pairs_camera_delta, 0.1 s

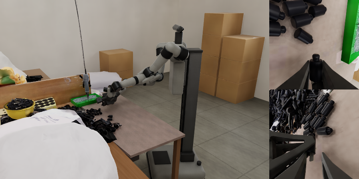R -226 110 1934, -60 63 -49, -16 51 85, 23. L -248 118 1913, -49 54 68, -44 -83 35, 19. Base. Camera 822, 0 -94 -34

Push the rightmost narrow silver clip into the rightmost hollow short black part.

R: position x=+2 y=-2 z=+2 rotation rx=+0.6 ry=+0.2 rz=+0.3 grip=+1 | L: position x=-1 y=+0 z=+1 rotation rx=-0.1 ry=+0.6 rz=-0.1 grip=-19 | base forward=+0 left=+0 turn_left=+0.0
